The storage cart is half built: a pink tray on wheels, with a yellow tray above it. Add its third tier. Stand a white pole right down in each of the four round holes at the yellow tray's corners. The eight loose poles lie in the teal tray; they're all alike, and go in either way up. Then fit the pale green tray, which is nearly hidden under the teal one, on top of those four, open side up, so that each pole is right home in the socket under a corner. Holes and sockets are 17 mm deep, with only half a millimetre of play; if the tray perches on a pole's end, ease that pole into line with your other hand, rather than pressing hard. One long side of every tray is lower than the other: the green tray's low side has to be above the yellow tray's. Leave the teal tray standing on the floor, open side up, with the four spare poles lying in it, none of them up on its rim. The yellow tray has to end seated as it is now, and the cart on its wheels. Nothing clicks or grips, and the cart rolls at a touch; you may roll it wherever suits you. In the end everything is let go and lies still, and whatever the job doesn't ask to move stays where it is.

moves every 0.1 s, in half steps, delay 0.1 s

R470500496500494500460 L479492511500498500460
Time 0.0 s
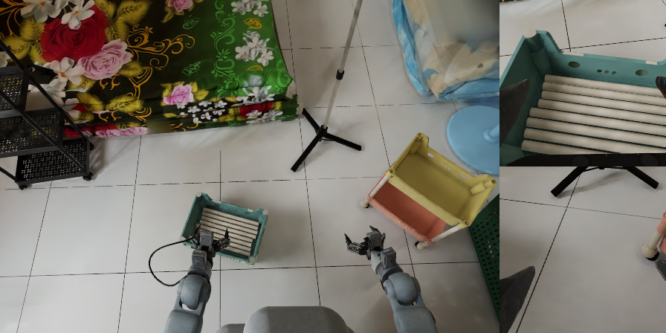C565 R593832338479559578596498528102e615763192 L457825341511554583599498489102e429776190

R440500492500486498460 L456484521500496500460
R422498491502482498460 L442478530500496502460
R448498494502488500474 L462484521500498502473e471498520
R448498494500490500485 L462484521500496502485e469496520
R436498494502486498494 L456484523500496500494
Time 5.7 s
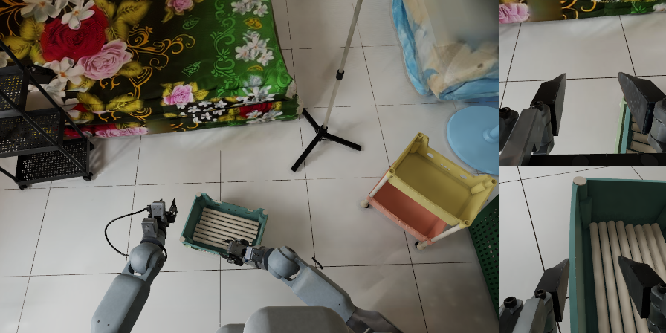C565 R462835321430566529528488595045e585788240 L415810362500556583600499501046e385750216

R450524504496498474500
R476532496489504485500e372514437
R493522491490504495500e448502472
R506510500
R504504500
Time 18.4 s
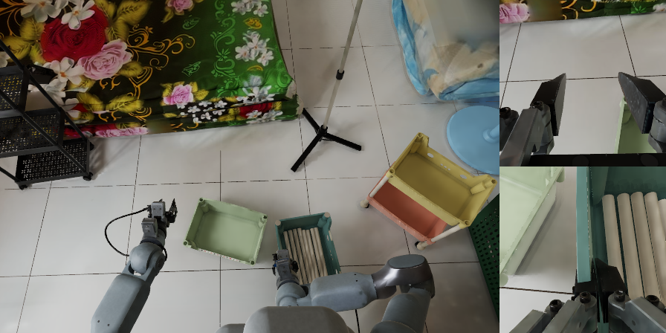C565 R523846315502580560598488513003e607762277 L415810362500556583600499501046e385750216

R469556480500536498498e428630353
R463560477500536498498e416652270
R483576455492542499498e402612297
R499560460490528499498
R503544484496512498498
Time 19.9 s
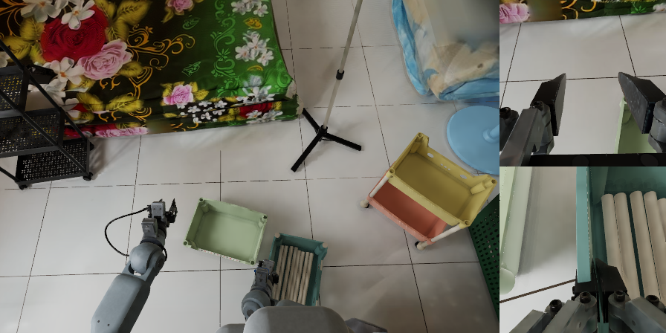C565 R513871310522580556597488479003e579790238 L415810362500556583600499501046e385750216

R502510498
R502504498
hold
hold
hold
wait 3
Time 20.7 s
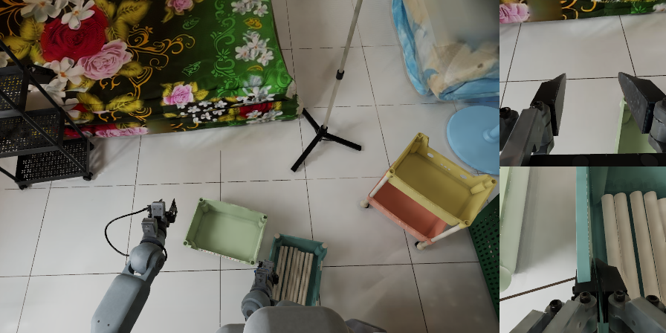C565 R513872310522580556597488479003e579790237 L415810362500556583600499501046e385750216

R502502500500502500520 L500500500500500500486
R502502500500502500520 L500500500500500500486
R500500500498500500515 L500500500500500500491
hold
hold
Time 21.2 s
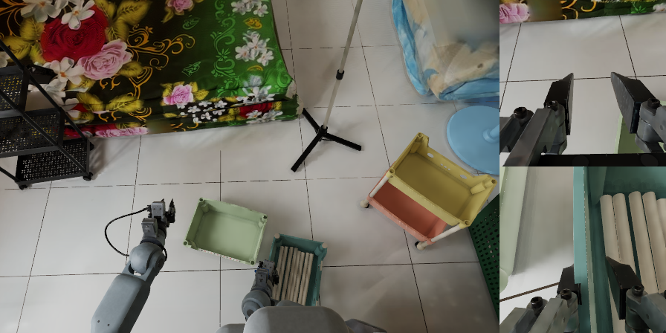C565 R514872310522580555597488479021e579790237 L415810362500556583600499501033e385750216

hold
hold
R498470502
R500440502
R497426508
R498454506e496502478
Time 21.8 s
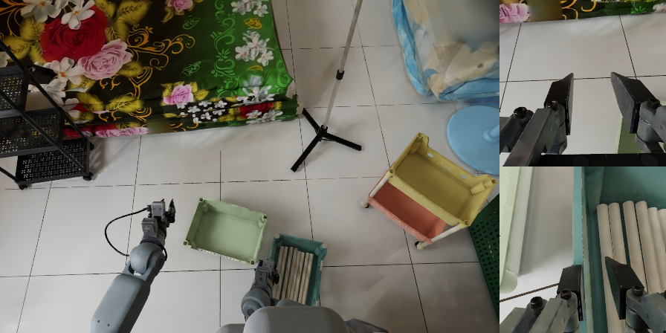C565 R514865310523581555597487479021e580790237 L415810362500556583600499501033e385750216

R501456510502498502500e500502472
R509446509502498502500
R515430519504496500500
R524440532506492500500
R531450542506490502500e541490493 Le494490506
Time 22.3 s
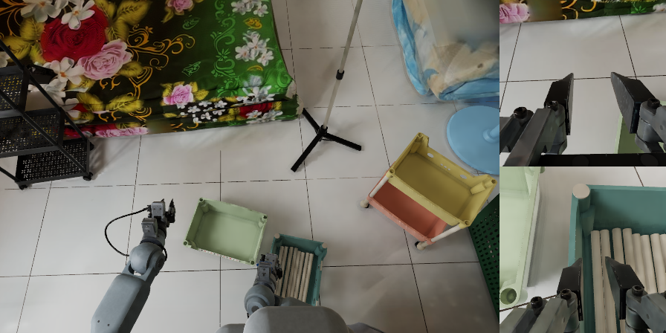C565 R516851314520580557598488482021e583789234 L415810362500556583600499501033e385750216

R541454547506488502500e545488489 Le492490505
R524472526504494502500
R526474526506494502500
R528466536506488502500
R543456549508486501500e552480502
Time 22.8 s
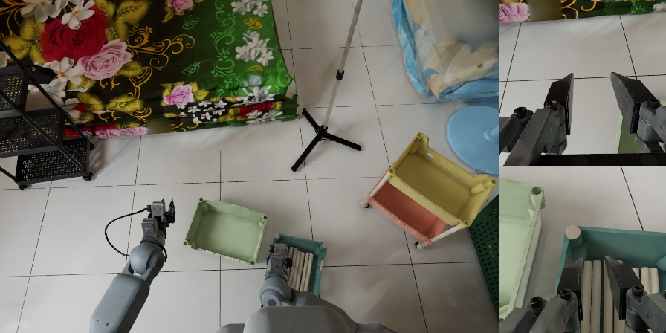C565 R523842323513577562599490491021e592786234 L415810362500557582600499501033e384749216

R524470532506492502500e526490494
R528474526504494502500
R532468534504488500500
R545454549508488501500
R524470532506492502500
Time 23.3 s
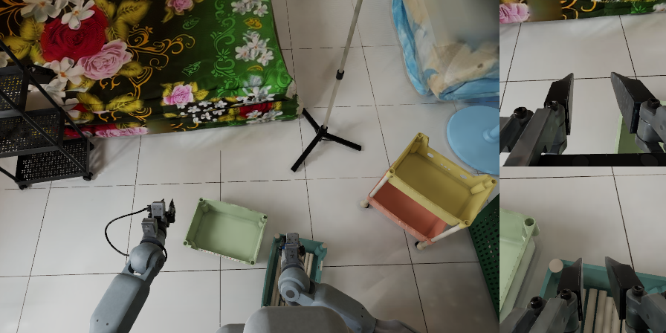C565 R532833332506574567600491501021e604781236 L415810362500556583600499501033e384749216

R526472530506492500500e546468527
R530466536506488500500e562456536
R543454551508488501500
R522470530506492502500
R526470530506492500500
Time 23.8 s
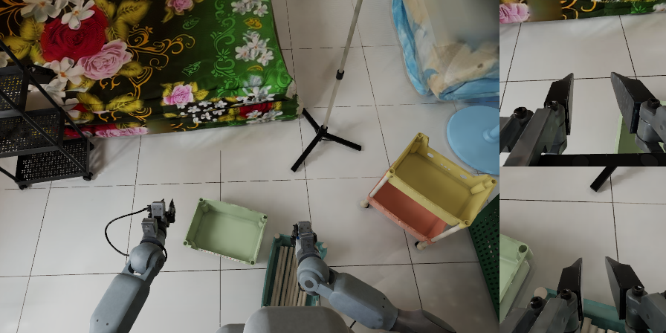C565 R539825341499571570599493509021e618771242 L415810362500556583600499501033e384749216

R530466536506488500500e556442530
R547456551508488501500e566426537
R526470532506492500500
R524472528504492500500
R528466536506488502500
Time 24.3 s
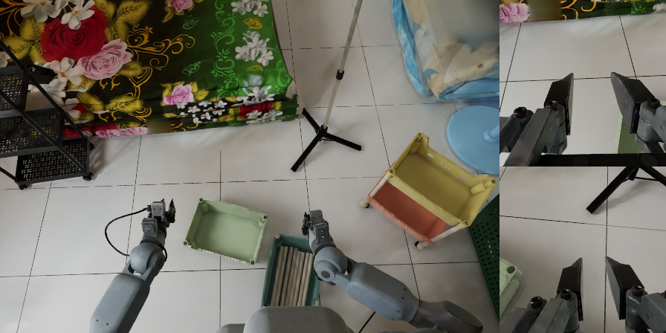C565 R546818350491568573598493518021e629759246 L415810362500556583600499501033e384749216

R549456552510488499500
R530474532506494498500e531450516
R530474532504494500500e529448516
R532468536504488500500
R551458550508488499500
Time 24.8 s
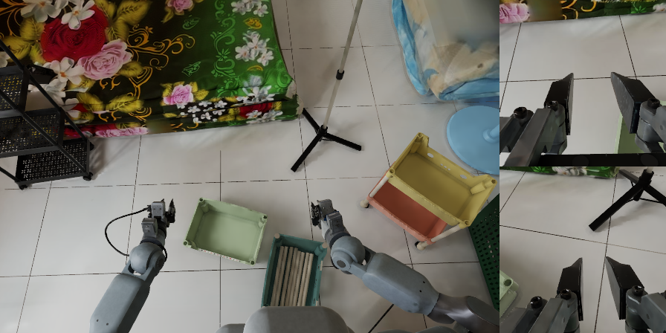C565 R553809359483564575596494527021e637747248 L415810362500556583600499501033e384749216

R532474532506494500500
R534476532506494500500
R532468536504488500500
R555456552508490499500
R534472534506494500500e514466503
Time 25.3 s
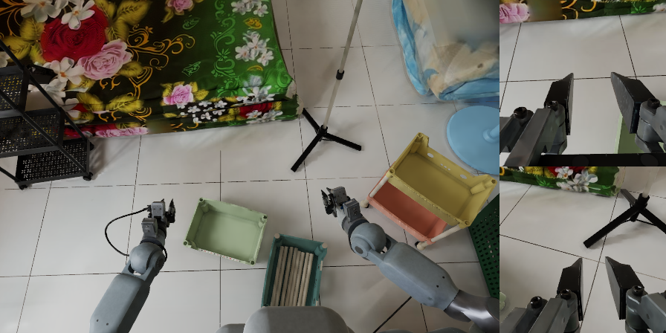C565 R561801368474560576593493537021e642737247 L415810362500556583600499501033e384749216

R540478527504494498500e514462499 L525512490500502502500
R542472525504486500500 L550524479500504504500
R563462539508486499500 L570530473498506502500
R544478525504494498500 L545516485
R547480517502494500500 L543514487500506500500
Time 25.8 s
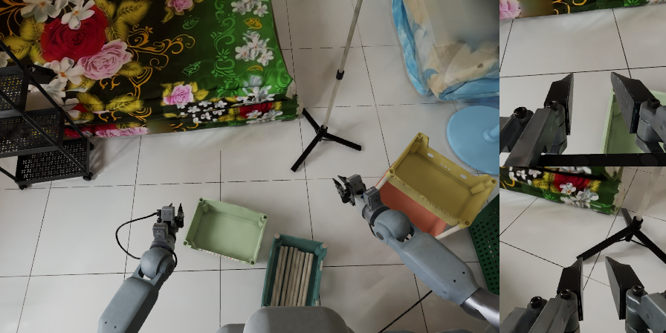C565 R571793375466556575589492546021e646727245 L423814358500557582600502499033e386752216

R551476514502486502500 L549520481502506502500
R578468526506488498500 L566530473500506500500
R551480518504494498500 L543520481
R551484510502494498500 L543518483498504500500
R556478504502486500500 L551520482500506502500
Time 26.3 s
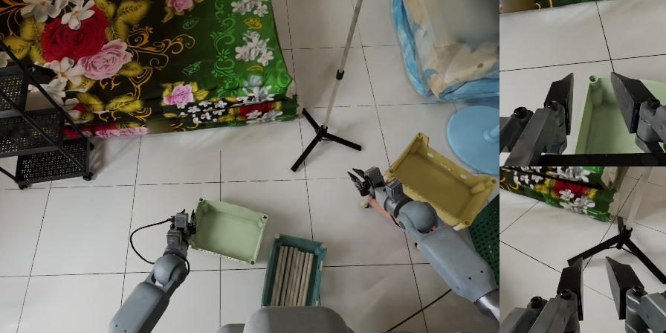C565 R582788378458554573583492554021e648722243 L434819354503557582600503495033e389756215

R583474512504488498500 L568528475500508502500
R555484512504494498500 L541516485
R553486510502494498500 L543516483500504500500
R556480504502486500500 L551520482500504502500
R579472512504488498500 L568530473498506500500
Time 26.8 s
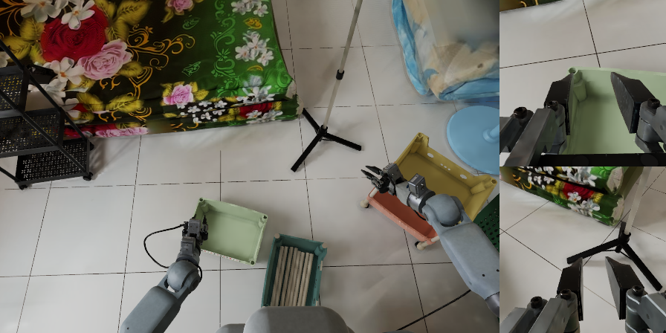C565 R594783379449553568576491564021e649718241 L446824350505557582599505491033e393760214

R557482510504494498500 L541516485
R554484504502494498500 L539516485500504500500
R559484494502488498500 L549520481500504502500
R578478501504490498500 L566532473498506502500
R552488504 L539520485
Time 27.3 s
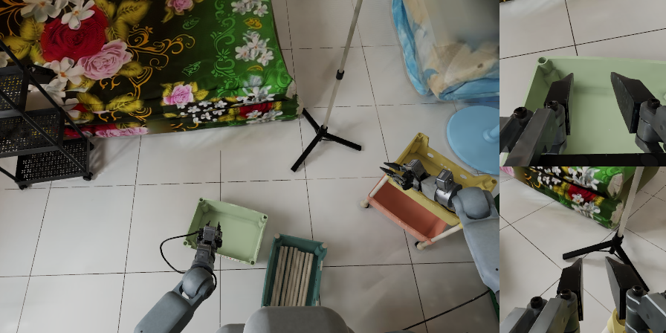C565 R609777379443552563569488572021e649718242 L459829345508557582599506487033e398766214

R549492491500498500500 L539520485500504502500
R554494474498494498500 L549522481500506502500
R574494471498496496500 L568530473498506500500
R549494485 L537518485e524518494
R542500477 L539520483500504502500
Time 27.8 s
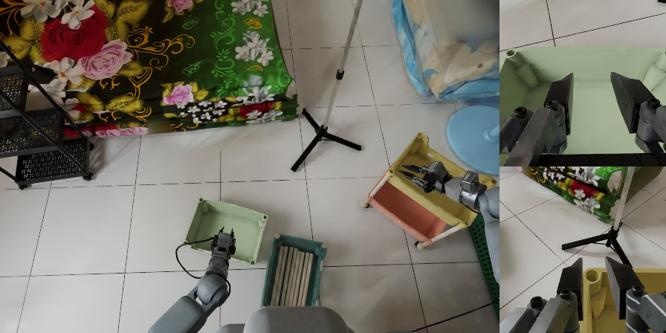C565 R622775374440553561565488575021e649716241 L471835340510557581598508483033e404771214

R545504459498500498500 L548526477500506504500
R562510448496502496500 L566534471498506502500
R536508468 L539518485
R534510466496500498500 L539518485498504500500
R541508455496498498500 L547522481500506502500
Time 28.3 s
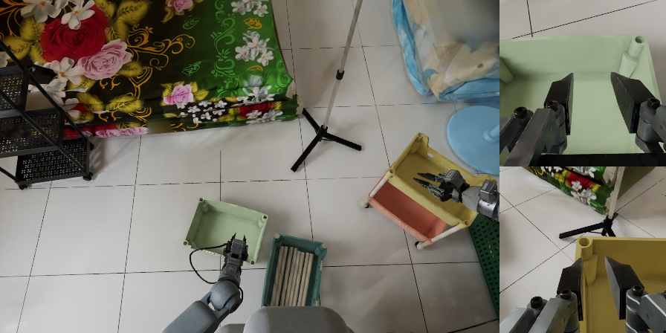C565 R632775366441554560565487575021e650712237 L482840336512558581597509479033e410775213

R556510450496502496500 L560528476498506502500
R536508466 L539520483
R528510470496500498500 L531514488500504502500
R526508472 L529514488
R530506474 L531514488e523512494
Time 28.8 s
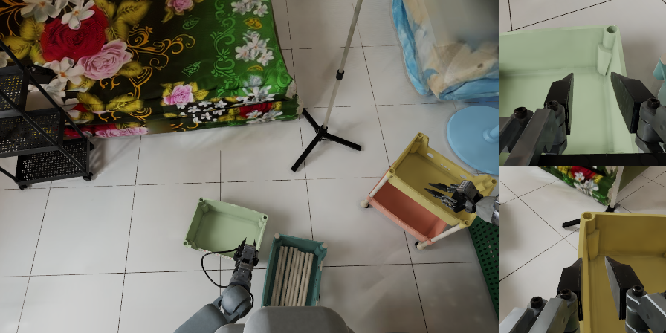C565 R641776357442556559565488575021e650708233 L492845331514558580596511475033e415779214

R524508478498502498500 L525510492500502500500
R517508481 L519510489
R513506485 L515510489
R511506487498500498500 L515508491500502502500
R513504485 L513508493
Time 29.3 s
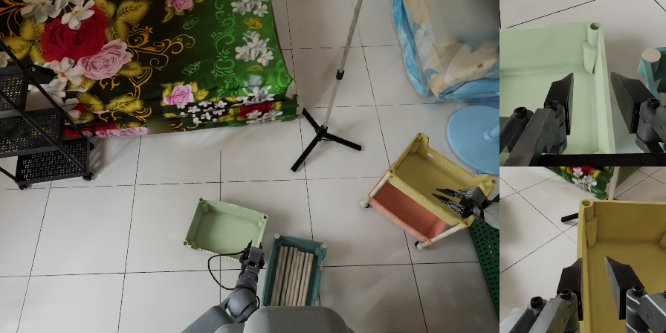C565 R646776353443557559565487575021e651705231 L497847330515558580596511474033e419781213

R515504485 L515508493
R513506487 L514506495
R509506491 L508504497
R504504494
R502504496
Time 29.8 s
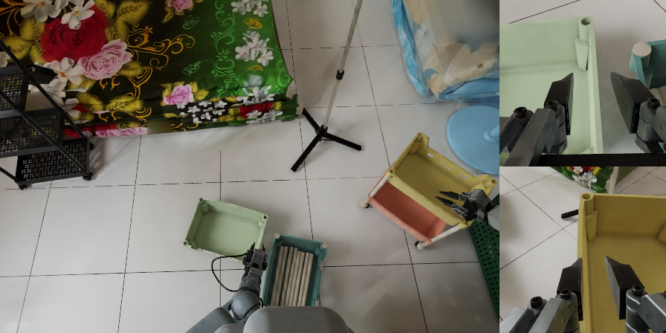C565 R648776351444558559565487575021e651704230 L500848328515558580596512473033e421782214

R502502496
R502502496
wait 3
L503508516484500503500
L504514532469498508500
L502502554469494508500
L502508552469494510500
L499528544477496508500e524514580
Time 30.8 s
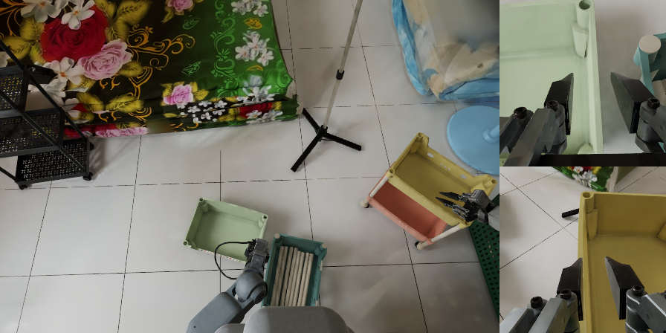C565 R648777350444558559565487575021e651704230 L501853333510575565595511472033e427786221

L499538538488498505500
L497544518492498505500
L499538510
L502534504e483492537
L500528502e473488542
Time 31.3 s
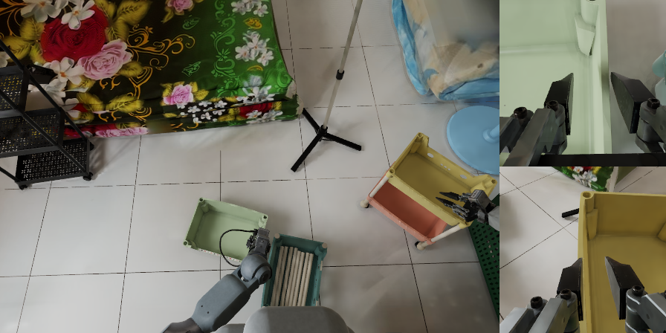C565 R648777350444558559565487575021e651704230 L501861340506581558596512474033e432788234

L496518506
L500516502
L500518500
L500516502e482490533
L502516502e477486539
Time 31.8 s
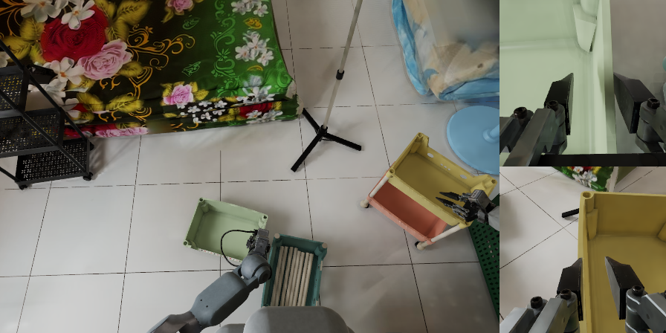C565 R648777350444558559565487575021e651704230 L501866341506581558596512474033e429786239

L498514506
L500510500
L500504498
Le491494511
Le491494511
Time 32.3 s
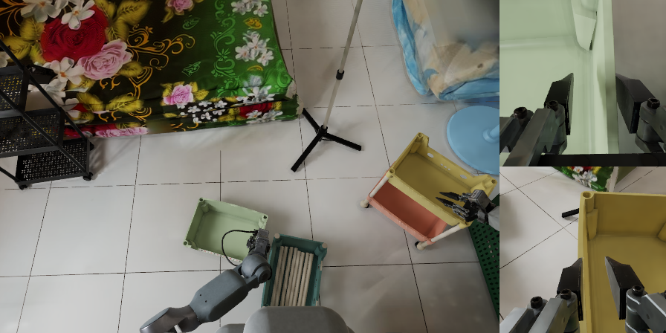C565 R648777350444558559565487575021e651704230 L501868341505581558596512474033e427785244

hold
hold
hold
L500500500500500500467
L500500500500500500467
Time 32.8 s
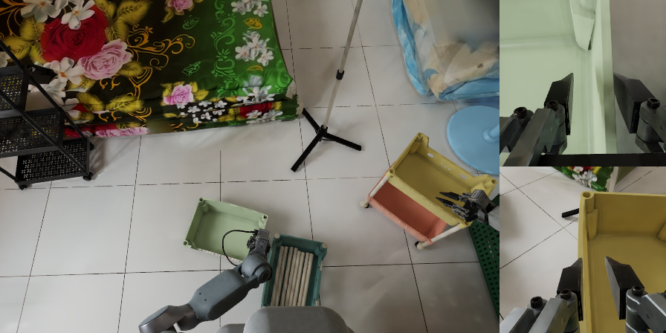C565 R648777350444558559565487575021e651704230 L501868341505581558596512474027e426784246

L500500500500500500480
hold
hold
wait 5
L500460500
L500420500
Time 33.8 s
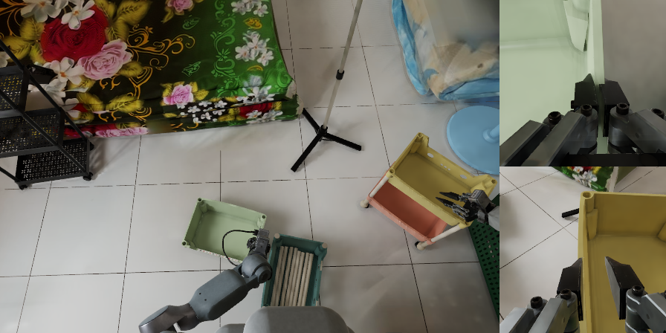C565 R648777350444558559565487575021e651704230 L501867341505582558596513473003e426784246

L504436506
L504476504e487492511
L498500496e487492511
L498496504
L502496504
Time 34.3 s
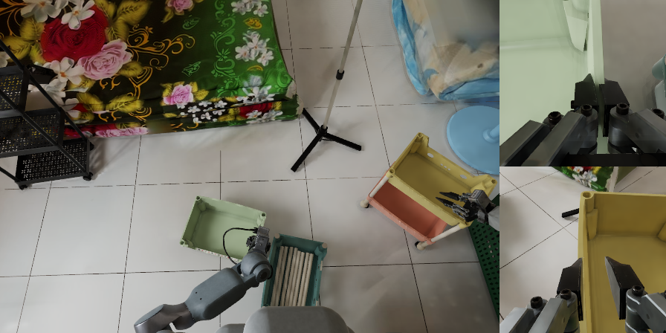C565 R648777350444558559565487575021e651704230 L501859341505582558596512474003e422782246

L500496504
L500496502
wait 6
R500500500498500500518 L472500492500514500498
R500500500498500500518 L445500480500526500498
R500498504500500500512 L437498484500522502498
L449494480500524500498e412432522
